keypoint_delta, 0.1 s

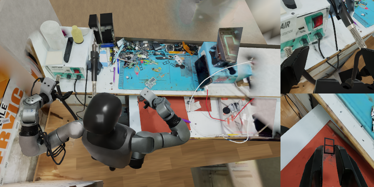R 37 956 293, -42 84 35, 66 2 75, 15. L -360 815 316, 46 59 66, 83 -1 -56, 82. Camera 1021, 0 94 33, 100 0 0

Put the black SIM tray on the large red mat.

R500519491504500506499500498 L500500500
